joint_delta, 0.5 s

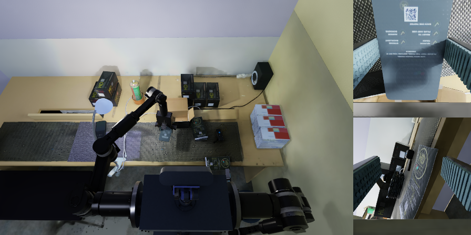R joints -102 50 -81 87 -99 30, 258 -297 33, 100 -6 -5, -7 -31 -95, 70. L joints -1 93 -37 89 -91 -29, 509 114 146, 0 0 -100, 19 98 0, 73. Camera -106 18 1300, 53 2 -85, 1 -100 -2

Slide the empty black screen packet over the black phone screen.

R499499544478501609501 L500500500500500500496
